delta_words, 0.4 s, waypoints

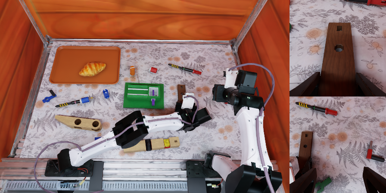R 352 754 443, 0 76 64, 100 1 -1, 60. L 223 939 478, 3 50 87, 100 0 -3, 42. Camera 957, 2 88 48, 100 -3 0

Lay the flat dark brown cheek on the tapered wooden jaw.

R right 0 tipaway 0 close 1 L left 5 up 42 near 11 cw 2 close 42
